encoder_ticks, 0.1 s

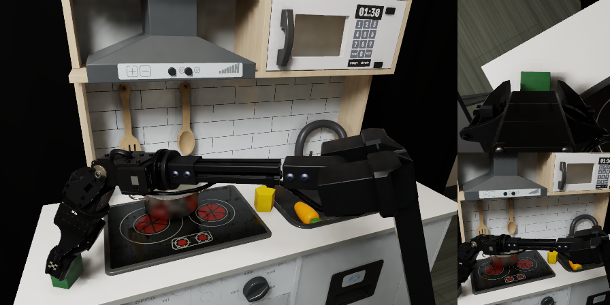R joints 49 21 -12 6 53 -11, 294 351 112, 25 40 -88, 85 -53 -1, 56. Camera -94 294 419, 84 -38 -40, -40 -92 4
2603,2289,1914,2111,2646,1923,56

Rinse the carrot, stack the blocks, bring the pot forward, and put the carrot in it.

2606,2315,1915,2106,2611,1927,56
